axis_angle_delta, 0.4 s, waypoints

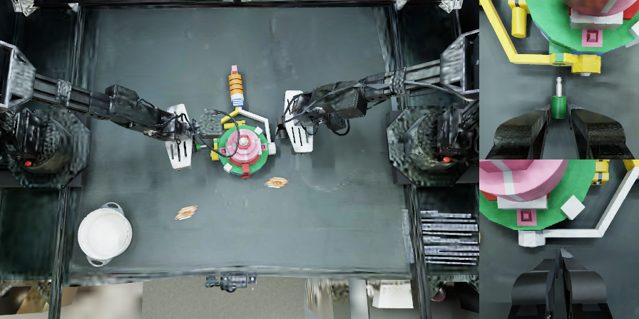R 35 -104 26, -3 26 -96, 100 10 -1, 0. L 9 115 15, 2 -31 -95, -99 -13 2, 15. Camera -264 -1 990, 24 0 -97, -1 -100 0

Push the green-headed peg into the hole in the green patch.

right position: -0.2 1.0 -0.4; rotation: -0.46 0.66 -0.60 0.4
left position: 0.1 -0.8 0.7; rotation: -0.95 0.15 -0.26 1.5; gripper: 0.0
